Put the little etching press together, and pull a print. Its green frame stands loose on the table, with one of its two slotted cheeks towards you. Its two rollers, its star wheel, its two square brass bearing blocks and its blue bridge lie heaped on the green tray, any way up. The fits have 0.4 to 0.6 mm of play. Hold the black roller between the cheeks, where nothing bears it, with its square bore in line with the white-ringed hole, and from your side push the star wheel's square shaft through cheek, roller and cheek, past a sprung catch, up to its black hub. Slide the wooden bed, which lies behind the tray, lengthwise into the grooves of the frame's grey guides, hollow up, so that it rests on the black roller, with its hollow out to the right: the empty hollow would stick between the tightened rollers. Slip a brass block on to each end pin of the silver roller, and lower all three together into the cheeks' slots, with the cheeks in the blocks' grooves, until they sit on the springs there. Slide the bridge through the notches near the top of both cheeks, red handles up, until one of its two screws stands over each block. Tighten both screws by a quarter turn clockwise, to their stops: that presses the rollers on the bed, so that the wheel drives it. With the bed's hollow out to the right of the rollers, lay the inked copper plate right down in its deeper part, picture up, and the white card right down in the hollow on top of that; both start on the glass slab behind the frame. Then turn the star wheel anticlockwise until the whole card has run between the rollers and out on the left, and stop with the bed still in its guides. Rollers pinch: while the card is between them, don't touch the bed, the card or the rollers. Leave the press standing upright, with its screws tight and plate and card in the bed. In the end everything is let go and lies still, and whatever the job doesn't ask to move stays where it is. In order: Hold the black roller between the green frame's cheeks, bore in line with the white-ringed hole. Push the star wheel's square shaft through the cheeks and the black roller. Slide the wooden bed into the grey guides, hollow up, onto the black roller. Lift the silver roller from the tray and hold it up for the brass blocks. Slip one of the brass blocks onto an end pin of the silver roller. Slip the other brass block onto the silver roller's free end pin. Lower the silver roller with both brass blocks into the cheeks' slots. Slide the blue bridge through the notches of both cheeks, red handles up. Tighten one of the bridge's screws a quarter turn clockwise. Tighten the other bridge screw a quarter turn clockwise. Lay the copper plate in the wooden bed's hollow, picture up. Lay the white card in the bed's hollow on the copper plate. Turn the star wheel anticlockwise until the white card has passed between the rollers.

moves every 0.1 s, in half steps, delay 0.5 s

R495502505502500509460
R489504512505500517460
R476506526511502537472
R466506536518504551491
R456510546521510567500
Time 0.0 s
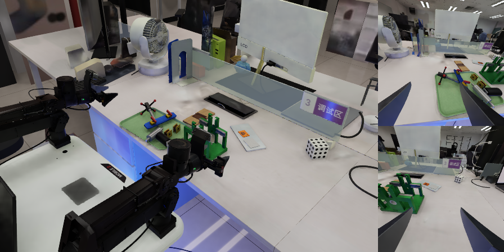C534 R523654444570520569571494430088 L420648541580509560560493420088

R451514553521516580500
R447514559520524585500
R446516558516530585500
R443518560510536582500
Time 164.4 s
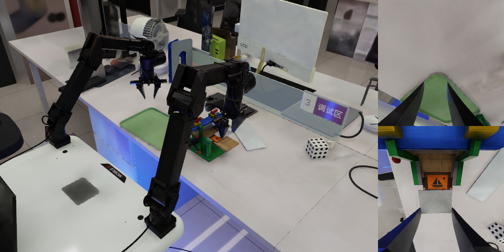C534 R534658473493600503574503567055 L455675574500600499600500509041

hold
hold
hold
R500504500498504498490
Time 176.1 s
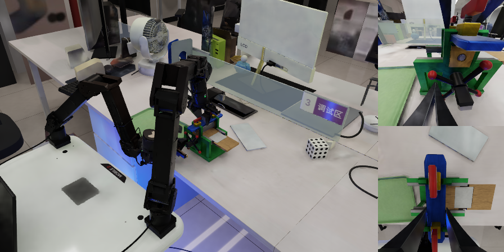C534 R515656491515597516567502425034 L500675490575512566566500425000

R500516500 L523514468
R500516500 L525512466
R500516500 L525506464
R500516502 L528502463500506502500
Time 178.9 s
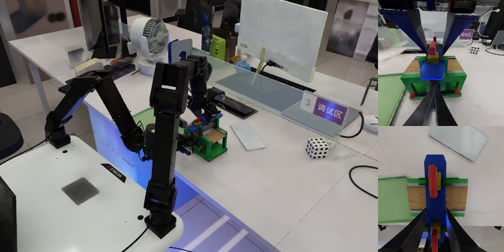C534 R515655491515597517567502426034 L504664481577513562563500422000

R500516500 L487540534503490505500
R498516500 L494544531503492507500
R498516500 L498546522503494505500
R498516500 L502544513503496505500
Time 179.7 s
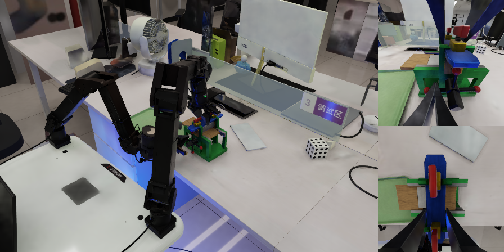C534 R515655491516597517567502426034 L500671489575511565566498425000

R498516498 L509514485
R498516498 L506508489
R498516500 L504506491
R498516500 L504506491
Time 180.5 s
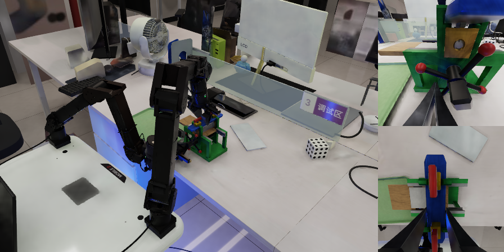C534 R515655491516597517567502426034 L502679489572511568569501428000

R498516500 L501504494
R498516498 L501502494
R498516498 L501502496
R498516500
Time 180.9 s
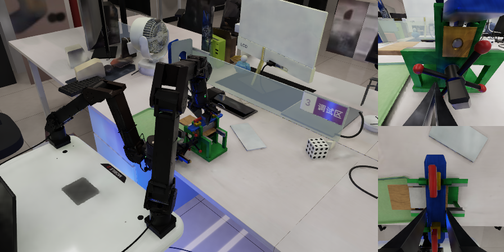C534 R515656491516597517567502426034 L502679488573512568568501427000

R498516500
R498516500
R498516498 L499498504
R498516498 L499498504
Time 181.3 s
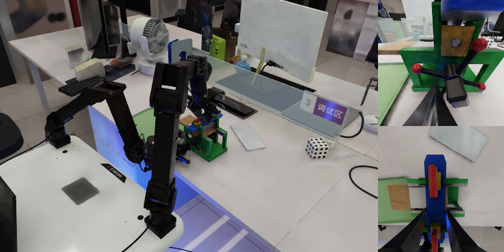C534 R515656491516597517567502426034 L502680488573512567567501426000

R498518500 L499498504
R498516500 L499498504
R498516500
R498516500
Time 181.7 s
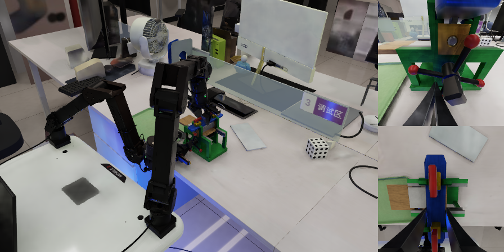C534 R515655491516597517567502426034 L503680487574512566566501425000

R498510498 L489494502
R498502498 L480488500
R498502498496500501517 L463486482
R496502497497500504517 L452476464497498495500
R498504498498500502514 L447476457497496493500
R498496500 L449478461497494495500
R496494499 L464482478499494496500
R496492499 L479484494499494496500
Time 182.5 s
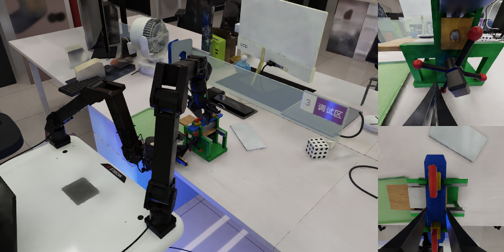C534 R515656491516598516567501426035 L499680486575513565566504425000

R495474497 L491488504499494496500
R493456495 L495488505497496495500
R487436491 L497486505497496495500
R486424487 L497488505499496496500
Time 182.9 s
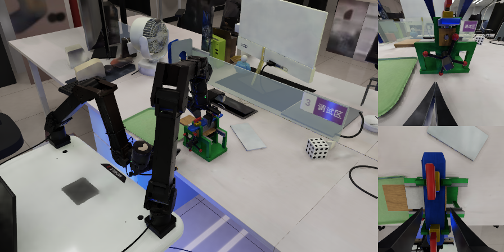C534 R515657491515598514567500426049 L491678477575513564565503424000

R488438487 L497488504
R490458488 L497488504
R493480493 L499492504
R496488497 L499494504
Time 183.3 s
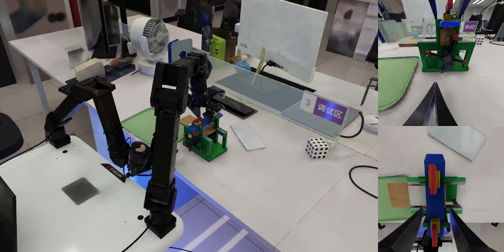C534 R514651491515598514567500426049 L490678477575513565565502424000

R498494498 L500496502
R500494500
R500494500
R500494500
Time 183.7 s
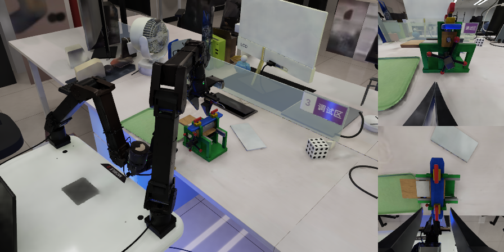C534 R512642489515598514568500426049 L490677478574512566566501425000

R500494500
R500496500
hold
hold
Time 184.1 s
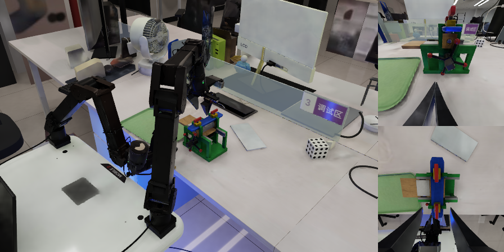C534 R512642489515598514567500426049 L489677478574512566567501425000

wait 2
L493486493500500500540
L488472487500500500540
L487468485500500500540
L487472485500500502529
L491488492500500502516
L496498497500500502506
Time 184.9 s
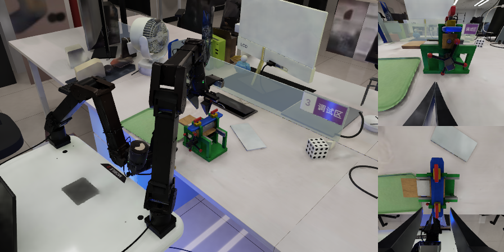C534 R512642489515598514567501426049 L489676478574512566567501426011

L498506500
L498504500
hold
hold
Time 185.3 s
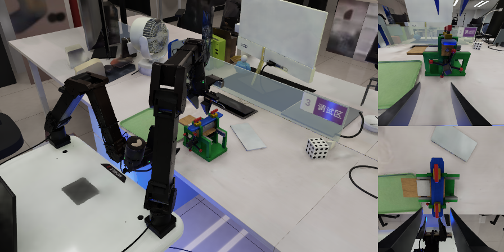C534 R512642489515598514567501426049 L487670475574512566567500425059

hold
hold
hold
hold
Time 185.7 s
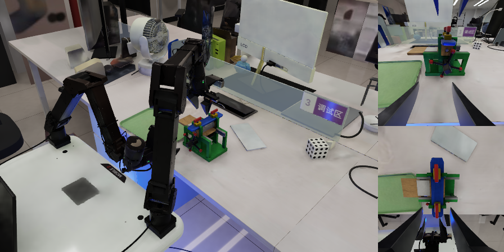C534 R512642489515598514567501426049 L487670475574512566567501425059

hold
hold
hold
hold
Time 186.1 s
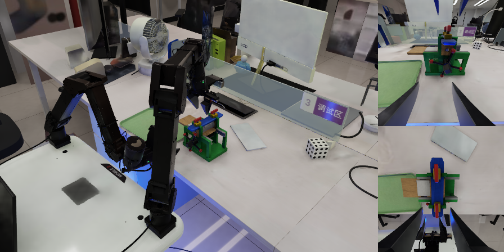C534 R512642489515598514567501426049 L487670475574512566567501425059

hold
hold
hold
hold
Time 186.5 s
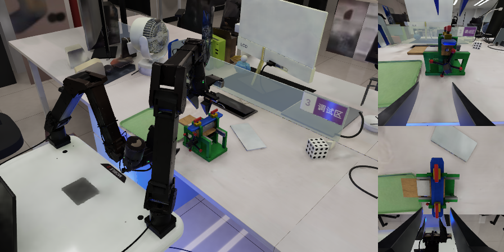C534 R512642489515598514567501426049 L487670475574512566567501425059

done
